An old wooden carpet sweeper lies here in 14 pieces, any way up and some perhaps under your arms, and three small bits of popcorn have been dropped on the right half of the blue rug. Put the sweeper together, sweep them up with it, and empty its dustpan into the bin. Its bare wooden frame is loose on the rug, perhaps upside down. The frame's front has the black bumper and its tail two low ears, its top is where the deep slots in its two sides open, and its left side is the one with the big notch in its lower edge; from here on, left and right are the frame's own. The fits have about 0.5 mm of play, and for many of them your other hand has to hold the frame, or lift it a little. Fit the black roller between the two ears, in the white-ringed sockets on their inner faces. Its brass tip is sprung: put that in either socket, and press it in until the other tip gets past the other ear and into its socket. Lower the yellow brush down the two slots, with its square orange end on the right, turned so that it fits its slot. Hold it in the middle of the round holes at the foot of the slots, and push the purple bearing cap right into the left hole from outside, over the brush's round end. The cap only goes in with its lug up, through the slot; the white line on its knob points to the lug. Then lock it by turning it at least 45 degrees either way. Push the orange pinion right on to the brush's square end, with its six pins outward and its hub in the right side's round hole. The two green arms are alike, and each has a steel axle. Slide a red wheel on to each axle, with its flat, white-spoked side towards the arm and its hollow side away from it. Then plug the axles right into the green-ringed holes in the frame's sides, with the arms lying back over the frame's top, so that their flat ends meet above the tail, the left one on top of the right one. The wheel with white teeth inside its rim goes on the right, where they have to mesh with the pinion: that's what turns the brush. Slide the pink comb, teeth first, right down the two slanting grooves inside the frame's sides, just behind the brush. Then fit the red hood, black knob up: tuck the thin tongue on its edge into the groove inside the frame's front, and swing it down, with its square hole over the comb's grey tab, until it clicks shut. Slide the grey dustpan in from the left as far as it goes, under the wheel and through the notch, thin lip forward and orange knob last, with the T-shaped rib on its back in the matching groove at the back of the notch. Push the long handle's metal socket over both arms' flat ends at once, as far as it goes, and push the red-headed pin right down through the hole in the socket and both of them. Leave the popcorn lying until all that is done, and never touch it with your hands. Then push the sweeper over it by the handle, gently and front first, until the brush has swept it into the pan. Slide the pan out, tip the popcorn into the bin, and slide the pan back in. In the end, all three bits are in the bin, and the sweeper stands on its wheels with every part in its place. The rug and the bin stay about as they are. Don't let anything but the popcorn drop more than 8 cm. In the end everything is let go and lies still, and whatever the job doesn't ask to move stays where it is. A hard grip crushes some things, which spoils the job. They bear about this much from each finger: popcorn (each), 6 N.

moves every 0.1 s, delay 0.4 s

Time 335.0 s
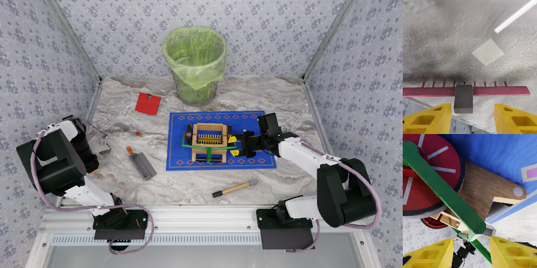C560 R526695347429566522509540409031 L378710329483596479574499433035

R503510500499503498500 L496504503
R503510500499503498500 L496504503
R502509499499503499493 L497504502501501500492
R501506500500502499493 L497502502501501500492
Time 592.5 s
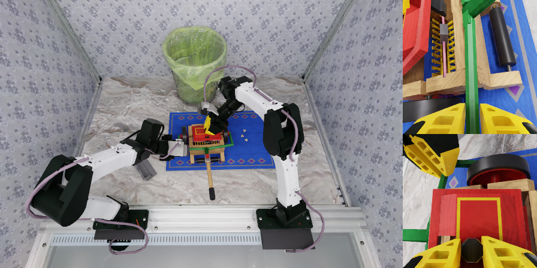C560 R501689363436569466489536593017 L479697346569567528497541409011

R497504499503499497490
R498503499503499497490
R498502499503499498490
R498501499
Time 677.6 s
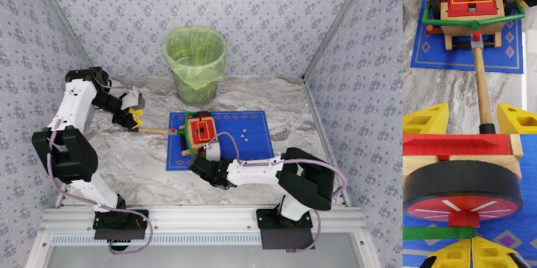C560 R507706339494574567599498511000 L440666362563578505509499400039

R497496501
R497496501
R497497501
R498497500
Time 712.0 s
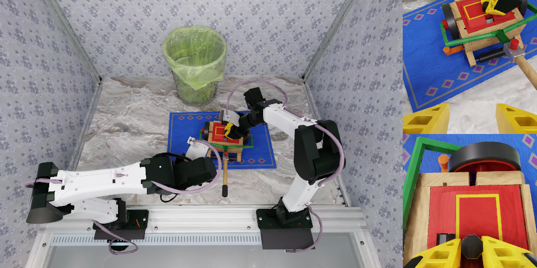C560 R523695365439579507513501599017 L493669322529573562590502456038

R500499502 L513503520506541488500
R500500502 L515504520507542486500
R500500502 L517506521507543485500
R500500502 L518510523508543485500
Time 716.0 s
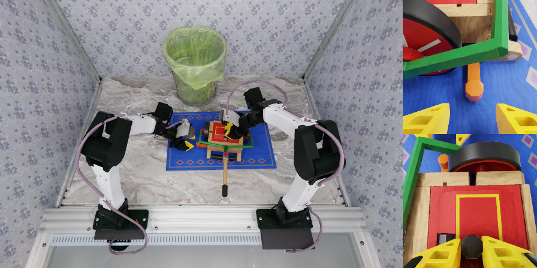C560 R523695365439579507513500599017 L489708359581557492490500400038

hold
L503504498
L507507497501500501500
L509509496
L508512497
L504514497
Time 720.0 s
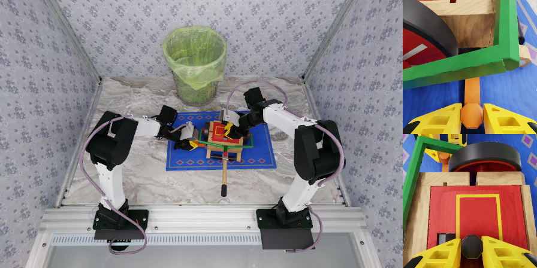C560 R523695365439579508513500599017 L492711359582557493490502401017

L467501504498498503490
L467501504499498503490
L467501504499498503490
L467501505499499503490
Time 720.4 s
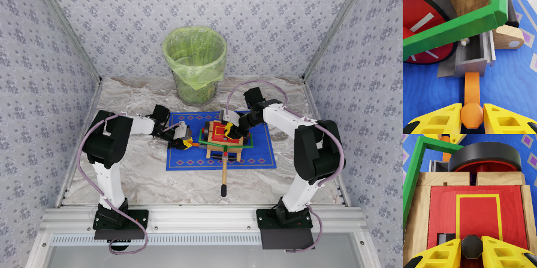C560 R523695365439579508513500599017 L485711359583556493490502401017

L467501505499499503490
L468501505498499503490
L469500503498499503490
L469500503498499503490
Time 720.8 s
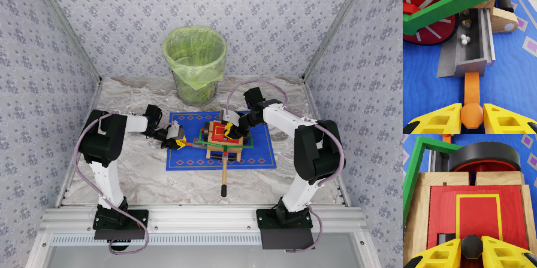C560 R523695365439579508513500599017 L477711360583556493490502401017

L469500503498498503490
L470500502498498503490
L472500502498499503490
L474500502498499503490
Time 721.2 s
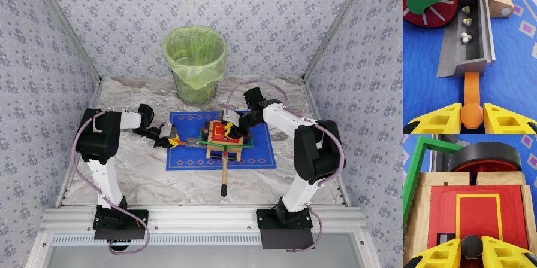C560 R523695365439579508513500599017 L470712361583556493490502401017

L475499501498499503490
L476499500498499503490
L477499500497499503490
L480499500497499503490
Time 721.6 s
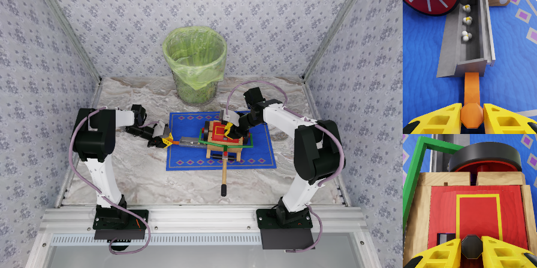C560 R523695365439579508513500599017 L463712362583556493490503401017

L485499499497499503490
L485499498497499502490
L485499499497499502490
L483499499497499502490
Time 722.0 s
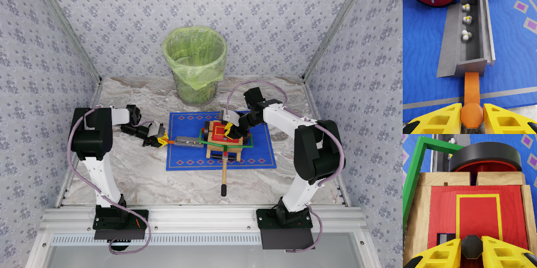C560 R523695365439579508513500599017 L458711362582556494490503400017

L483499499497499502490
L486499499497499503490
L489499499497499502490
L491499499497499502490
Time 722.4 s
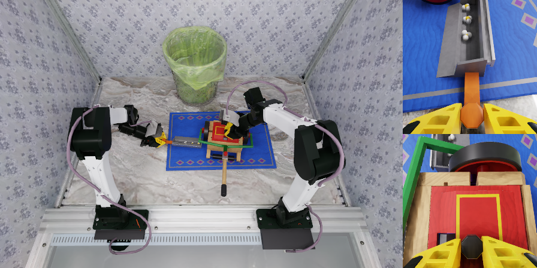C560 R523695365439579508513500599017 L455711362582556493490503401017

L491499499497499502490
L491499499497498502490
L491499499496498502490
L493499499497498502490
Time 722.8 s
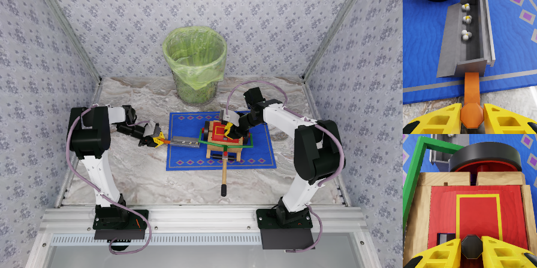C560 R523695365439579508513500599017 L454711363582556493490503401017

L496499499498499502490
L499500499
hold
hold
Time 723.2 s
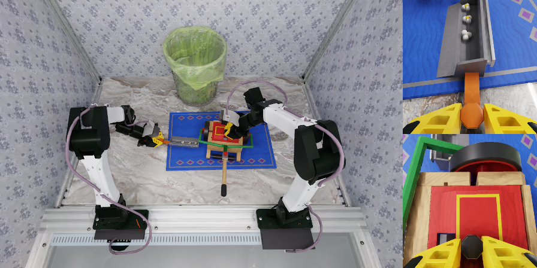C560 R523695365439579508513500599017 L452711363582557493490502400017

L494493500502501500490
L490486501505501499490
L489471501507501498490
L492457501509501497490
L499444504510501497490
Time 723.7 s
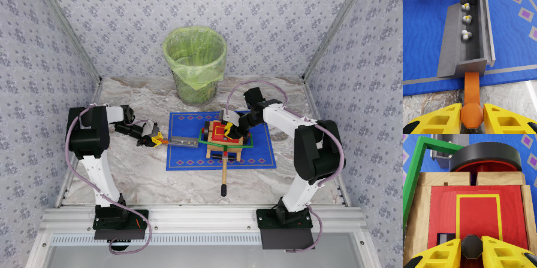C560 R523695365439579508513500599017 L452711362582557493491501400017

L504433507511500496490
L510432509510498495490
L514435508507497494490
L517433509504494493490
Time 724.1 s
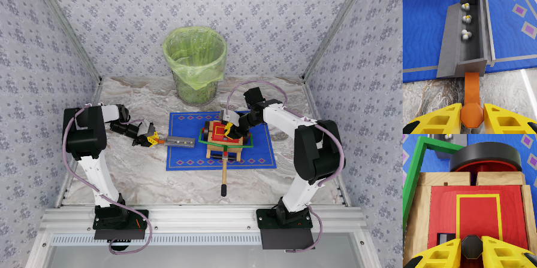C560 R523695365439579508513500599017 L447708362581559493491501400017

L518428512503492493490
L521419515503491492490
L524413516503490491490
L521433509502493491490
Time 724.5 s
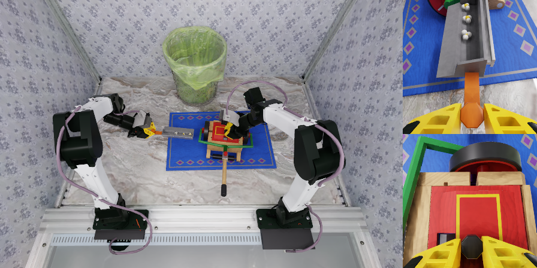C560 R523695365439579508513500599017 L447693365580560499492509401017

L522433508501492490490
L523430509501491489490
L526418516503490489490
L523430510505493490490
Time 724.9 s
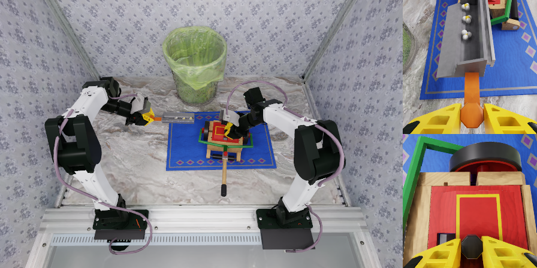C560 R523695365439579508513500599017 L448675372579561508502511401017

L523428509505493490490
L523428510504491490490
L526418518506489490490
L529418524506486491490
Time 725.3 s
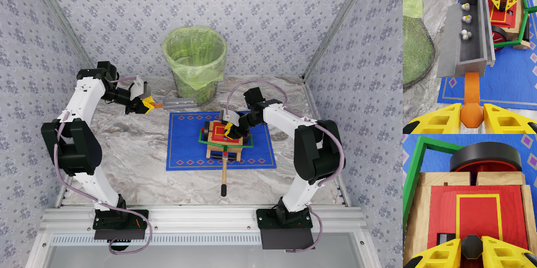C560 R523695365439579508513500599017 L451661377578560516513509401017

L529425529504484491490
L530440537502480491490
L530453546501477491490
L530471551502475492490
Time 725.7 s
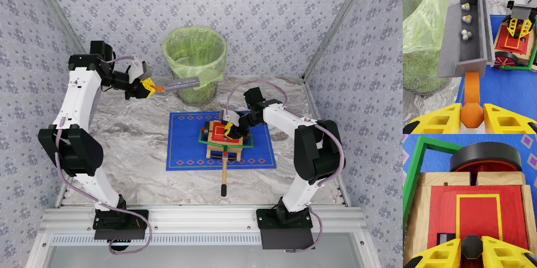C560 R523695365439579508513500599017 L455642382578557527525512404017

L529478554506475492490
L523481545509480492490
L521487545512482492490
L520493544512484492490
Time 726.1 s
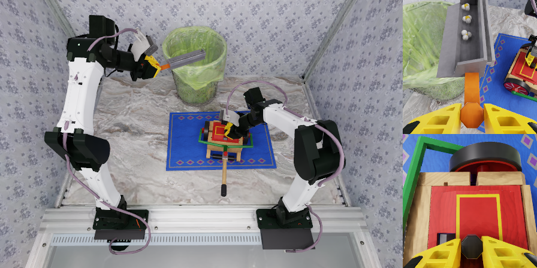C560 R523695365439579508513500599017 L462627391572556541544508410017

L521495542513485493490
L520484535516489493490
L519481532517491493490
L517481528517494493490
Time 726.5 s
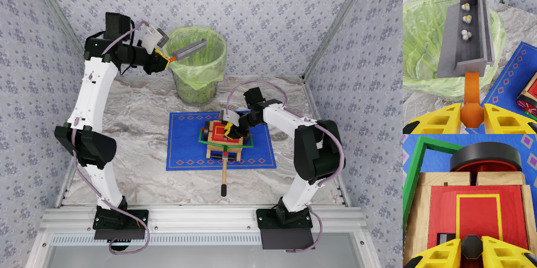C560 R523695365439579508513500599017 L467631401562558553562504422017

L517481525516495493490
L517479522516497494490
L518476519516498494490
L518476518516499494490
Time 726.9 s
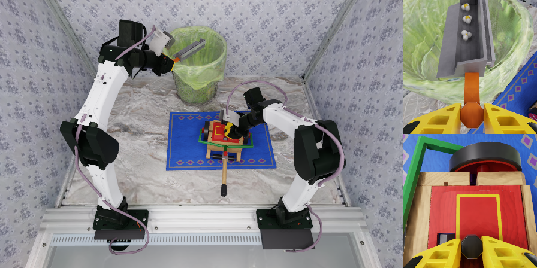C560 R523695365439579508513500599017 L469637408555558560572504431017

L518479518515500494490
L518480517515500494490
L518480517515500494490
L518478515515501494490
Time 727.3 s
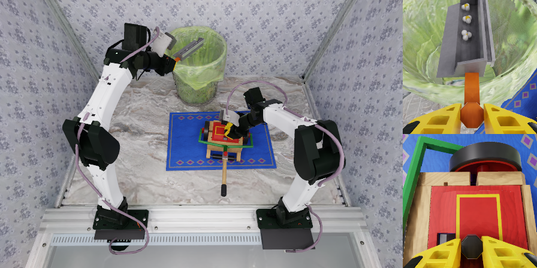C560 R523695365439579508513500599017 L469639411551557564576504435017

L517475514515501494490
L517472513515502494490
L516473512515502495490
L516473511514503495490
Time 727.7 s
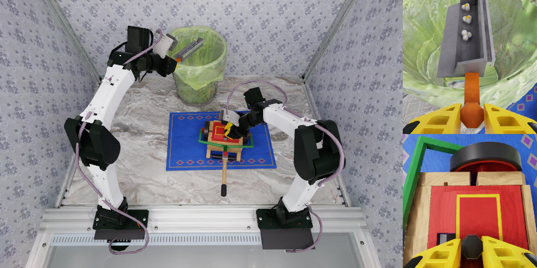C560 R523695365439579508513500599017 L470642412549557566578505437017

L517473511514503495490
L515474511514503495490
L511475511513502495490
L506478511511501496490
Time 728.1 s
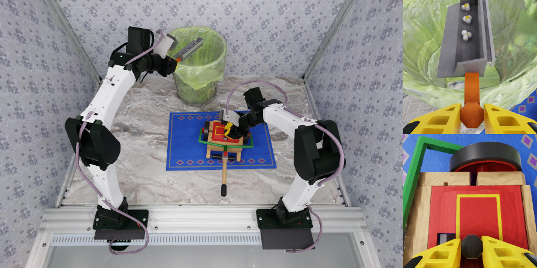C560 R523695365439579508513500599017 L470642413549557567579505438017

L504480509510501496490
L503483507508501497490
L502486505506501498490
L501491502504501498490
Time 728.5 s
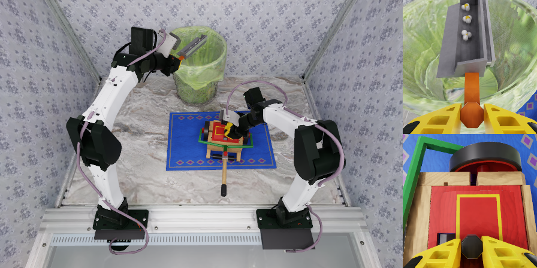C560 R523695365439579508513500599017 L473640414551553568578506437017

L501494501
L501496500
L500498499
hold
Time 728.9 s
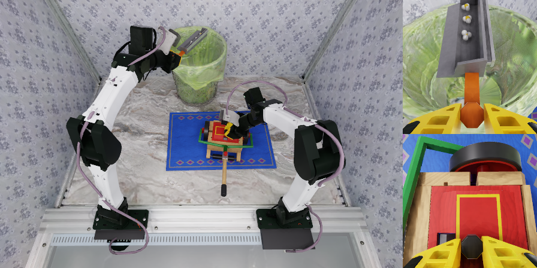C560 R523695365439579508513500599017 L474637416552547571578509438017

hold
L498500499
hold
hold
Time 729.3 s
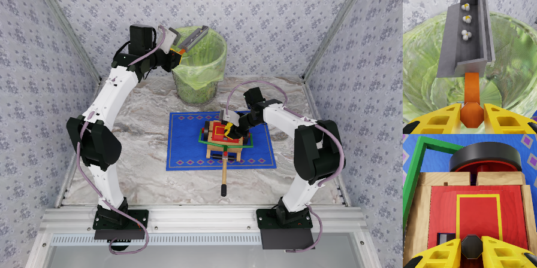C560 R523695365439579508513500599017 L474636416553545572577509437017

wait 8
L498498499494499494490
L496496499489498488490
L497494499484497483490
L497493500482497481490
L500498502480497480490
L502506501477498479490
L503510500475499479490
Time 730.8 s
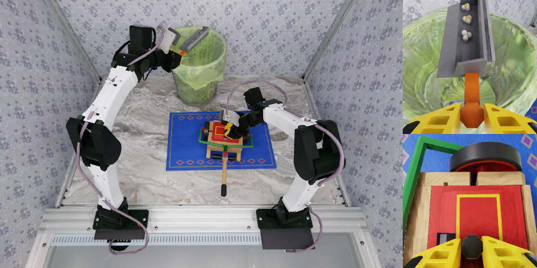C560 R523695365439579508513500599017 L475635415556546570578501437017

L502509500475499479490
L501506500476499479490
L501503500477499479490
L502503500477499478490
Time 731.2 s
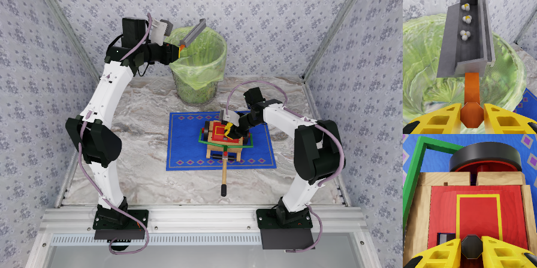C560 R523695365439579508513500599017 L475630415562543565577476441017

L502502501477499478490
L501502502477499478490
L501501504478499478490
L500499505479499478490
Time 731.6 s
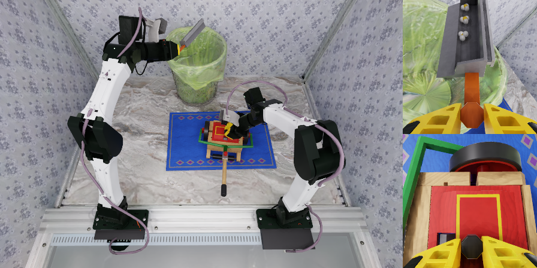C560 R523695365439579508513500599017 L475629415570541558571450450017

L500496506481499478490
L500497508482499478490
L500500509481499478490
L499503509480499478490
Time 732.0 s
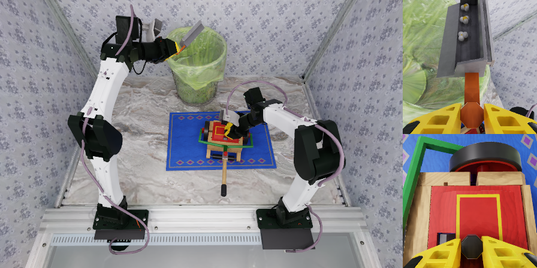C560 R523695365439579508513500599017 L475629414577537551558426466017

L498500509481499478490
L497497508482499478490
L497493507483499478490
L496489506484498478490
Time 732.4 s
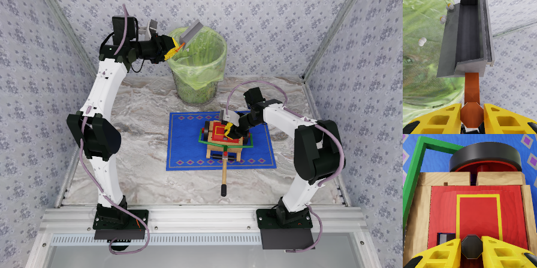C560 R523695365439579508513500599017 L475627414583529547541410483017

L496485505485498478490
L495481503486498478490
L494476502488498478490
L494474500494498484490
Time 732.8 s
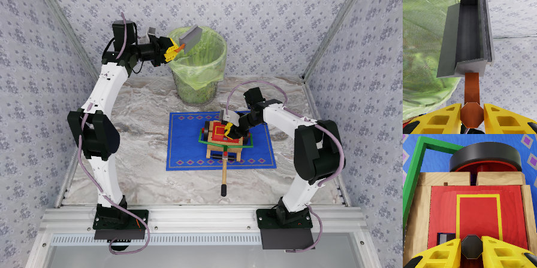C560 R523695365439579508513500599017 L475630416587521544521402505017

L495472497500499490490
L496472496504499495490
L496476495505499497490
L496479496505499499490
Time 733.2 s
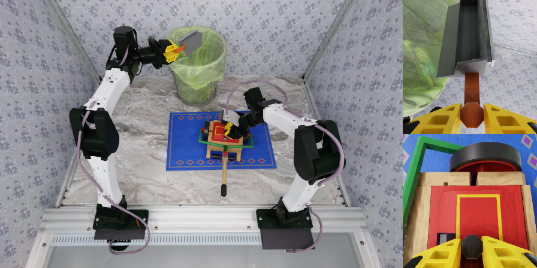C560 R523695365439579508513500599017 L474632419589512544501403526017

L496481496506499499490
L496483496506499500490
L496487498505499500490
L498495499
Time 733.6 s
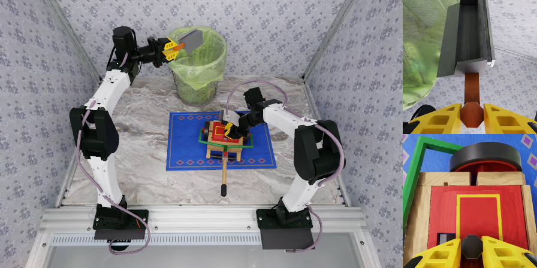C560 R523695365439579508513500599017 L474630419589508544494404529017

hold
L501505502
L501505502
L500505502
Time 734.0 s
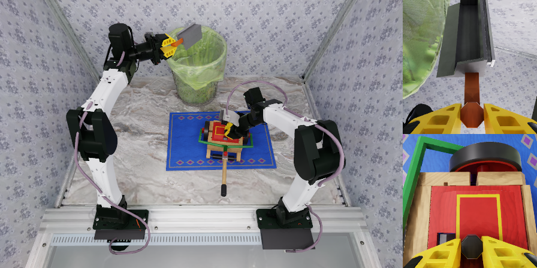C560 R523695365439579508513500599017 L473624418589505545493403524017

L500505502
L501505502
L500505502
L500505502
L500505502
L505505500504501506490
L508505498509502512490
L508505498508502511490
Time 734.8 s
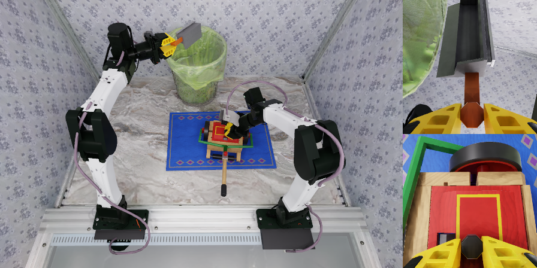C560 R523695365439579508513500599017 L473624417589504545493403523017

L507502498511502514490
L508507499512502517490
L508509499514502520490
L509514500514502521490
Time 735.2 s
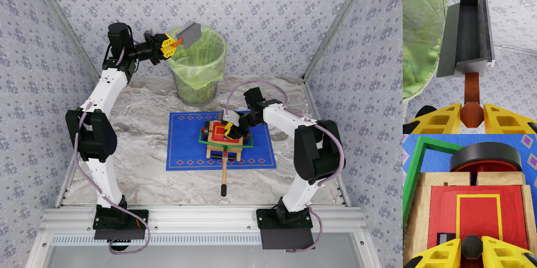C560 R523695365439579508513500599017 L473624417589507545499402517017

L509523503513501522490
L509529505512501523490
L508530505512501524490
L507527504512501524490
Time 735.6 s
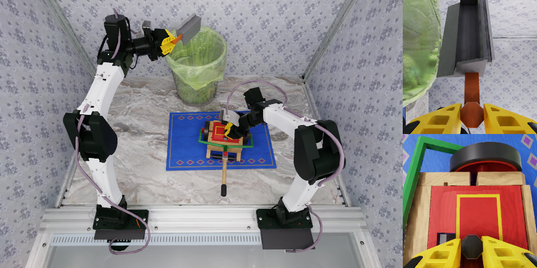C560 R523695365439579508513500599017 L473619415589512544514401499017

L506525502513501524490
L506525502513501523490
L505525502513501523490
L505524503513501522490
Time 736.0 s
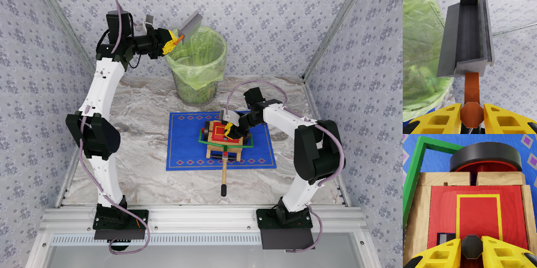C560 R523695365439579508513500599017 L474620415586522547534408481017

L505522504513501522490
L504521505513501521490
L504519504513501521490
L504519504513501520490
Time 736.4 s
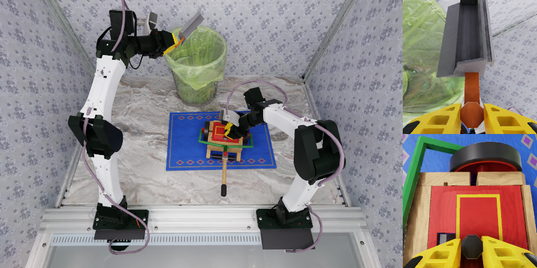C560 R523695365439579508513500599017 L475622414581531550552422466017

L504516503508500515490
L504513502504500510490
L503510500500500506490
L503509500498500503490
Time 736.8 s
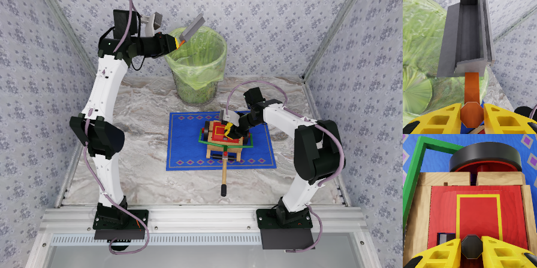C560 R523695365439579508513500599017 L475625414575538555565439454017

L504508499
L505506500
L505506500
L504504500
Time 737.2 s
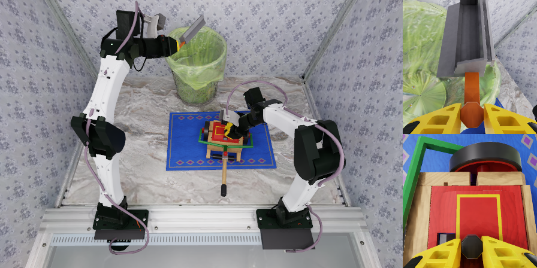C560 R523695365439579508513500599017 L475627415571541557570449449017

L503504502
L501504503
L500504503
L500504501
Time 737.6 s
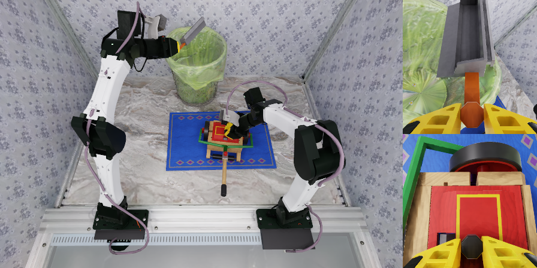C560 R523695365439579508513500599017 L475627414571543556570450450017

hold
hold
hold
L491486486
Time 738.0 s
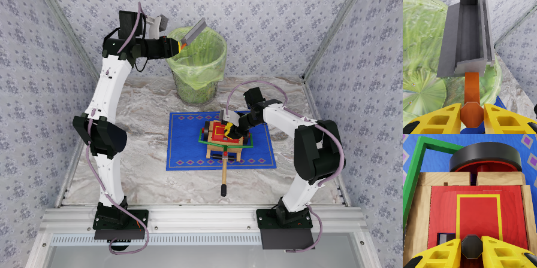C560 R523695365439579508513500599017 L476628415571543556571450450017

L483472472500500500490
L477459457501500501490
L474445443503502501490
L477447451505502500490
L479459453505503500490
L481474456504505500490
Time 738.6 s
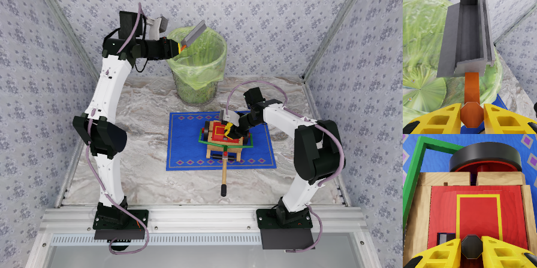C560 R523695365439579508513500599017 L475629413570546555571448452017

L481485454503507500490
L479484453504507500490
L480485452507509500490
L482488452508511500490
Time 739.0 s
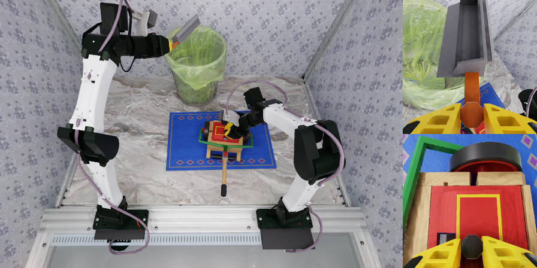C560 R523695365439579508513500599017 L470617401569545556572451451017

L483493452509512500490
L484495454510513500490
L485500457510514500490
L487503459511516500490
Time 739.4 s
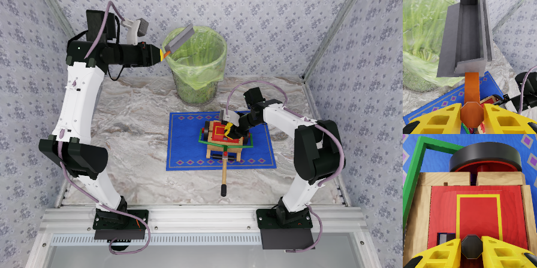C560 R523695365439579508513500599017 L463618390570548553571452449017

L488507460511517500490
L488510459511517501490
L489515459511518501490
L490519458511519501490
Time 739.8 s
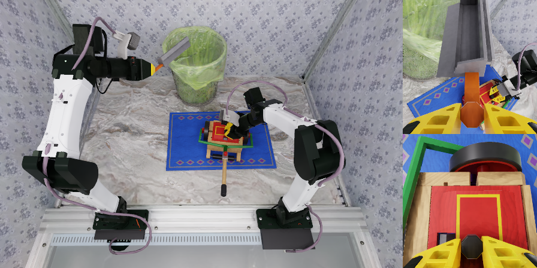C560 R523695365439579508513500599017 L457622380573548549568455442017

L491522459510520500490
L492526461510521500490
L493527463510522500490
L496524466509520499490
